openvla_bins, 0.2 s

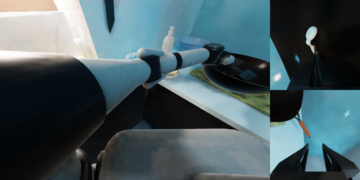R 596 -60 163, 86 -27 44, 4 -82 -57, 41. L 493 -81 449, 67 40 63, -70 62 35, 5. Base. Camera 311, 0 -70 -72

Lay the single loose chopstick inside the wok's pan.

128 128 128 128 128 128 119 130 129 125 128 130 129 0 128 128 128
